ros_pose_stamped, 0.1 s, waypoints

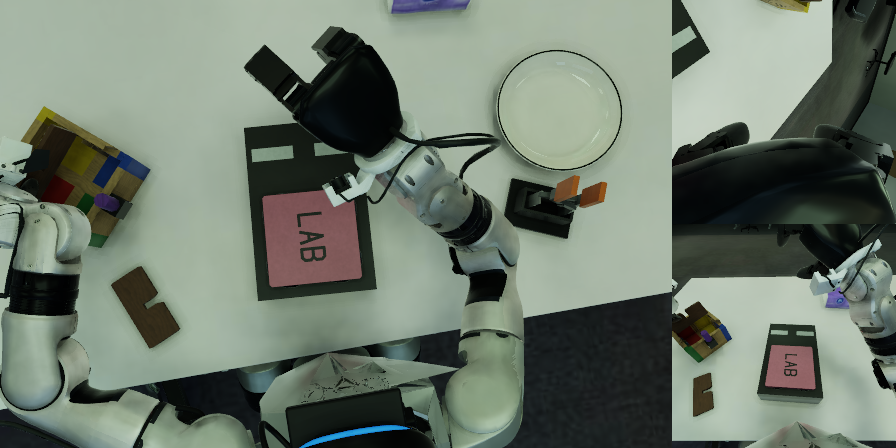R 364 11 288, 53 60 -60, 21 59 78, 55, tips -32 53 130, -33 116 124, -56 44 53. L 344 350 134, 26 -24 -93, 64 77 -2, 7, tips 20 76 119, 26 95 121, 53 41 49. Camera 154 -9 780, 12 -2 -99, -16 -99 0
right_pose: {position: {x: 0.3642, y: 0.0110, z: 0.2883}, orientation: {x: 0.213, y: 0.869, z: 0.396, w: 0.206}}
right_gripper: {position: 0.0553}
right_thumb: {thumb_x: -0.0316, thumb_y: 0.0528, thumb_z: 0.1301}
right_index: {index_x: -0.0325, index_y: 0.1161, index_z: 0.1245}
right_middle: {middle_x: -0.0561, middle_y: 0.0439, middle_z: 0.0531}
left_pose: {position: {x: 0.3437, y: 0.3495, z: 0.1342}, orientation: {x: 0.332, y: 0.926, z: -0.070, w: 0.167}}
left_gripper: {position: 0.0073}
left_thumb: {thumb_x: 0.0202, thumb_y: 0.0763, thumb_z: 0.1191}
left_index: {index_x: 0.0259, index_y: 0.0950, index_z: 0.1213}
left_middle: {middle_x: 0.0527, middle_y: 0.0405, middle_z: 0.0488}

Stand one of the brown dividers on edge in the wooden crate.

right_pose: {position: {x: 0.3641, y: 0.0106, z: 0.2889}, orientation: {x: 0.217, y: 0.869, z: 0.396, w: 0.201}}
right_gripper: {position: 0.0607}
right_thumb: {thumb_x: -0.0315, thumb_y: 0.0534, thumb_z: 0.1300}
right_index: {index_x: -0.0324, index_y: 0.1154, index_z: 0.1244}
left_pose: {position: {x: 0.3400, y: 0.3511, z: 0.1236}, orientation: {x: 0.331, y: 0.927, z: -0.075, w: 0.163}}
left_gripper: {position: 0.0000}
left_index: {index_x: 0.0259, index_y: 0.0952, index_z: 0.1214}
